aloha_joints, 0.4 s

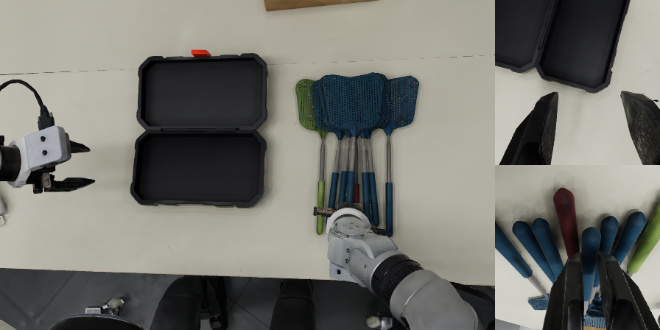R joints -93 -87 121 -25 -53 -6 33, 256 -227 28, 40 -4 -92, 10 100 0, 12. L joints -69 79 -38 2 -30 39 -82, 306 181 186, 14 -55 -82, -97 -23 0, 48. Camera 145 -201 864, 22 17 -96, 2 -98 -17
[-1.207, 1.381, -0.667, 0.041, -0.517, 0.684, -1.435, 0.58, -1.628, -1.522, 2.116, -0.442, -0.925, -0.101, 0.573, 0.14]

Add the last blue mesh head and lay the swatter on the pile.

[-1.207, 1.381, -0.666, 0.041, -0.517, 0.684, -1.435, 0.60, -1.644, -1.489, 2.108, -0.395, -0.885, -0.149, 0.565, 0.30]
